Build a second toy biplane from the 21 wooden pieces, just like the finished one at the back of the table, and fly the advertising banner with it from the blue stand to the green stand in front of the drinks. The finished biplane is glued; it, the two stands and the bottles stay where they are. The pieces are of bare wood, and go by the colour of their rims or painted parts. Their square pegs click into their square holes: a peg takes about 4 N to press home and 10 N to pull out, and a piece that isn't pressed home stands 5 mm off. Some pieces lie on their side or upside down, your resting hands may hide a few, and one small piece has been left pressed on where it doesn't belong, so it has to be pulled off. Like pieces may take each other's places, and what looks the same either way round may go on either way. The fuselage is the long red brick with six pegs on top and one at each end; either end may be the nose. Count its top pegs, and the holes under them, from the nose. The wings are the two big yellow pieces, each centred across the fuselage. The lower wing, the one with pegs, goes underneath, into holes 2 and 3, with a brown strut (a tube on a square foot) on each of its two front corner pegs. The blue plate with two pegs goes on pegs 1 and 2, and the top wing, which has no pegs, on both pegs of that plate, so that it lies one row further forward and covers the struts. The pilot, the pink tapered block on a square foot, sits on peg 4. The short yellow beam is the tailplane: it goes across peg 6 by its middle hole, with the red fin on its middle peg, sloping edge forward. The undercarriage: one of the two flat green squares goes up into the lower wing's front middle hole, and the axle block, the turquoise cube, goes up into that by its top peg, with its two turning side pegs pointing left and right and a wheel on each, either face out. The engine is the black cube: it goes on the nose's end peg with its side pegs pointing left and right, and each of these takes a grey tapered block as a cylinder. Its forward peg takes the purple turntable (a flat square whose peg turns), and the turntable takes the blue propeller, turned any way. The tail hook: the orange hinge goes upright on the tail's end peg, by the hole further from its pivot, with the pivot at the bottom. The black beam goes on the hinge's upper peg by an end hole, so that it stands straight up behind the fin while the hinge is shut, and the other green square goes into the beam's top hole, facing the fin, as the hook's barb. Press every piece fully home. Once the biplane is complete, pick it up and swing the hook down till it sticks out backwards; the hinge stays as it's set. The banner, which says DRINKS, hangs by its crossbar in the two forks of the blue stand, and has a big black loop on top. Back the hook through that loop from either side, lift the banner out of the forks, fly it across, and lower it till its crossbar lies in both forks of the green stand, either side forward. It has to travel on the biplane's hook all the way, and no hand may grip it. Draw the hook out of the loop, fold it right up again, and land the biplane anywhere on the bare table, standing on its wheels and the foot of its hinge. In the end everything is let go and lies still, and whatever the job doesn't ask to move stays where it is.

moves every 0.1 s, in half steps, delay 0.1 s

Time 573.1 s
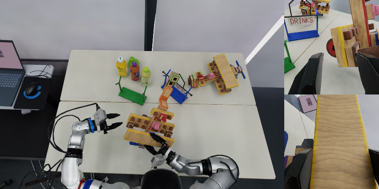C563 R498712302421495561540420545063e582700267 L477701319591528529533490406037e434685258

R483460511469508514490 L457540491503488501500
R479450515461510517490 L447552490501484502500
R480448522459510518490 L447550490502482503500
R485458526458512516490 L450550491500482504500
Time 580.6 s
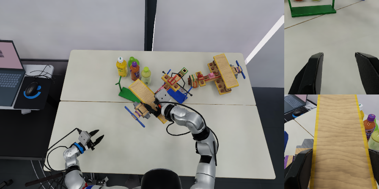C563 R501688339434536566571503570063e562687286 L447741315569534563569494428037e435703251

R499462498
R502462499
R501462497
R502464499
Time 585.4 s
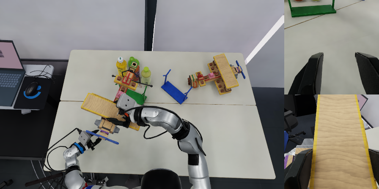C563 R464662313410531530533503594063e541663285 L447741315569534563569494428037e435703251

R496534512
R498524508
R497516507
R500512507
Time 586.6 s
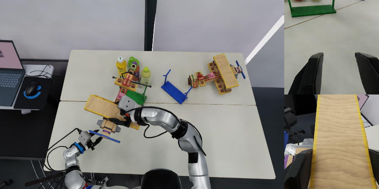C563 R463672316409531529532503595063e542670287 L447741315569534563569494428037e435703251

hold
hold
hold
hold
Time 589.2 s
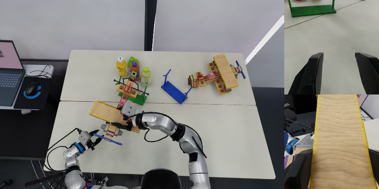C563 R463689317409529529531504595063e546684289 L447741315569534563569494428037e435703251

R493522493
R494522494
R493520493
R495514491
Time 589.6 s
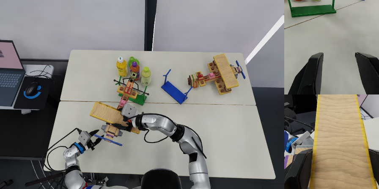C563 R463692317409529529531504595063e546686288 L447741315569534563569494428037e435703251

R495514491
R495512491
R496510493
R496506493
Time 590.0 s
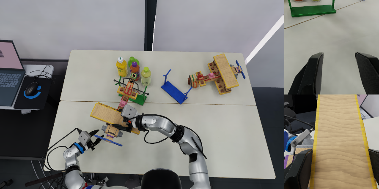C563 R463694317409529529531504595063e546688288 L447741315569534563569494428037e435703251

R496504493
R496504493
R494504494
R497504495
R498502497
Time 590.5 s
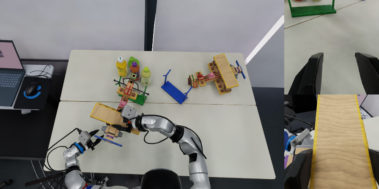C563 R463694317409529529531504595063e546688288 L447741315569534563569494428037e435703251

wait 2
R498500497
R497498495
R495496489
R493494485
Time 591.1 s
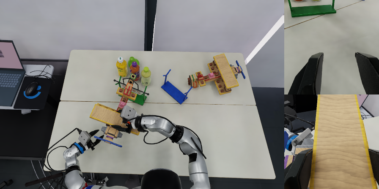C563 R462695316409530528531504595063e546688288 L447741315569534563569494428037e435703251

R493492481
R492492476
R493494474
R492496472
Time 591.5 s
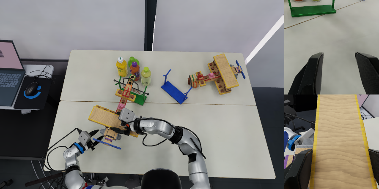C563 R461694313409530528531502595063e545688288 L447741315569534563569494428037e435703251

R492498472
R491496470
R492496472
R492496472
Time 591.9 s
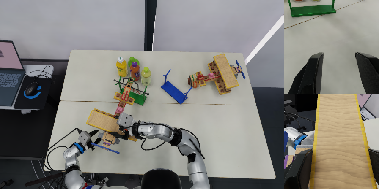C563 R460694308409530528530502595063e545690288 L447741315569534563569494428037e435703251

R492498472
R492498472
R496500482
R498498485
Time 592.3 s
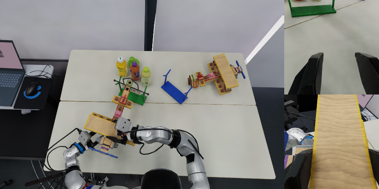C563 R458693304409530528530502595063e543691288 L447741315569534563569494428037e435703251

R499500487
R497500483
R496500482
R497500483
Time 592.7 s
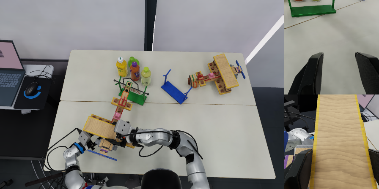C563 R458693302409530528530502595063e543691287 L447741315569534563569494428037e435703251

R497502488
R498502489
R500502496
hold
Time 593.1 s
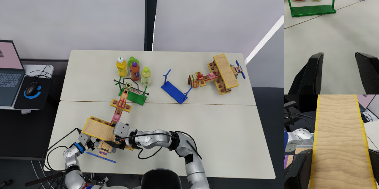C563 R457693300409529528530502595063e542692287 L447741315569534563569494428037e435703251

hold
hold
hold
hold
hold
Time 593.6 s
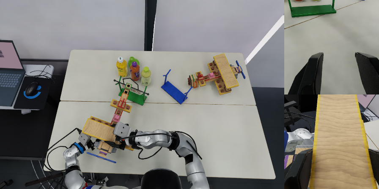C563 R457693299409530528530503595063e542692287 L447741315569534563569494428037e435703251

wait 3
R502502492 L494494509499492494500
R504504483 L488490519495484489500
R508506479505494497490 L476490526492474479500
R512506481509486495490 L470494528491470475500
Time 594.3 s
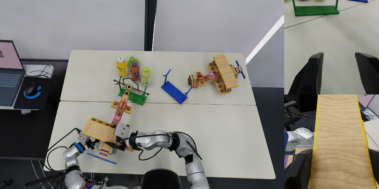C563 R458693298409530528530503595063e542693287 L446741317567533566572489432037e435703251

R519508488513480494490 L466500525491468470500
R521514492516478492490 L467506523490468469500
R525516494520476490490 L470506521489470467500
R525516494521474489490 L475506520489472467500
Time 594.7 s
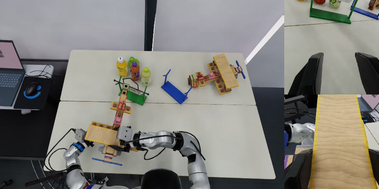C563 R461695295407531519519497598063e547692287 L442741321560526575579473446037e436704252

R527516495523470491490 L480506517488474465500
R528514497524470492490 L484506517489476462500
R534516498525468491490 L491504515487480461500
R538518497527466490490 L496504517489482460500
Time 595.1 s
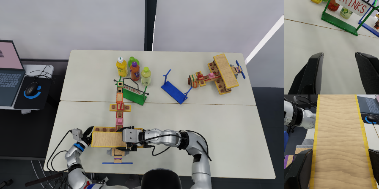C563 R467699293407535505500486599063e553690288 L439742324553521582579453461037e437706253

R542516500528466492490 L502502515489486460500
R542518500528466492490 L508502514490488461500
R544518499528466492490 L516496514493494462500
R546522502527466490490 L521492515493496462500
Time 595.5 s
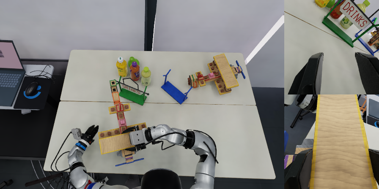C563 R476702291409540490478473594063e560688286 L440742327550515585569434471037e438708255

R549524507527468490490 L526486515495500461500
R552526508527468490490 L529482513496502463500e510514505
R556528508525468491490 L536476516498506466500e509516504
R556528508524468490490 L539470514498510471500
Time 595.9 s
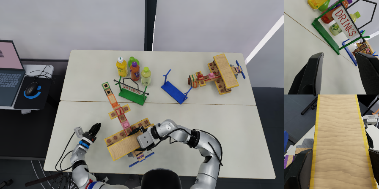C563 R485707290415547477456462582063e565687285 L444738329551505586552419474037e440709257

R559528508524468490490 L542460511500514474500
R562530509524468490490 L550454512504516472500
R569534509523470491490 L554438511509520473500
R572536510523472491490 L556428510512522478500
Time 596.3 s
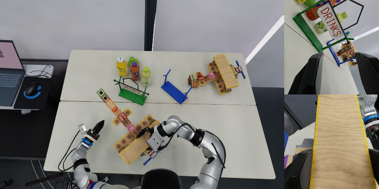C563 R496713290424556466438454564063e568688283 L451732331557497582537412471037e440710257

R555526509516482495490 L544442506510518486500
R546522507509492499490 L538440505512516493500e504506502
R542520507 L533442503514514496500e506508501
R543520509 L532442502514514500500
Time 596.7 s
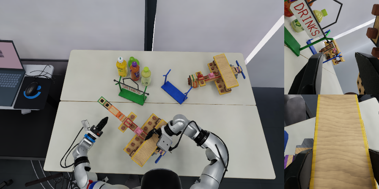C563 R507718290431562462429452551063e572690281 L459722332564486575525411462037e440710258

R533512508 L526454500511512503500
R521506508e515488491 L524466501508510502500
R517506508e512486493 L521472508508506502500
R515508505497506502490 L519478512506504501500
